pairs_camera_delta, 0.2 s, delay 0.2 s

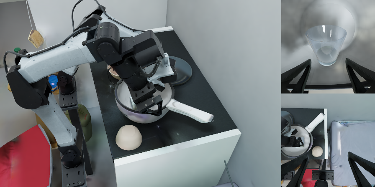R 34 18 744, 45 55 70, 27 67 -69, 98. L -13 11 1089, -25 75 61, 28 66 -69, 90. Camera 852, 1 -71 -70

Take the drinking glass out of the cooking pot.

R: position x=+0 y=+0 z=+0 | L: position x=+1 y=+27 z=+29 rotation rx=+1.0 ry=-1.5 rz=+1.5 grip=+1
